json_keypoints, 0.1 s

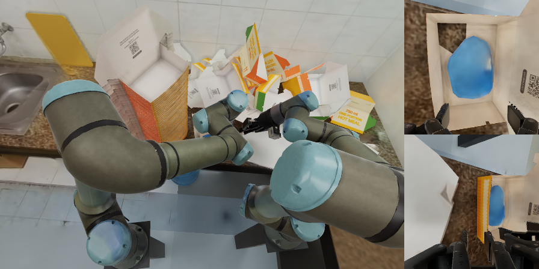R 409 -209 115, 16 55 -82, -2 83 55, 25. L 442 -70 83, 22 18 -96, -3 98 18, 78. Camera -64 64 914, 50 -9 -86, -10 -99 4
{"right": {"points": [390.2, -275.4, 213.7, 409.5, -228.3, 102.7, 408.6, -190.7, 127.7]}, "left": {"points": [415.1, -91.3, 197.8, 440.5, -21.5, 91.5, 443.3, -118.1, 74.1]}}

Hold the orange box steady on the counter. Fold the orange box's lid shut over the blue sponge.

{"right": {"points": [390.2, -275.4, 213.8, 409.5, -228.4, 102.7, 408.7, -190.6, 127.8]}, "left": {"points": [409.7, -90.4, 205.2, 436.6, -21.1, 99.0, 439.1, -117.8, 81.9]}}
